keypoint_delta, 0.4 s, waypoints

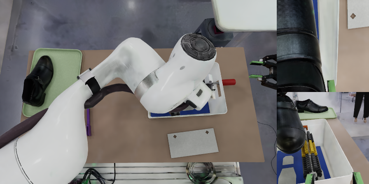R 457 623 241, -97 19 17, 15 -8 98, 50. L 110 618 102, -2 99 -15, 13 -15 -98, 5. Camera 847, 0 97 23, 100 0 0

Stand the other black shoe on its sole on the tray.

R500501500501498504499499495 L447502507508501505504499494
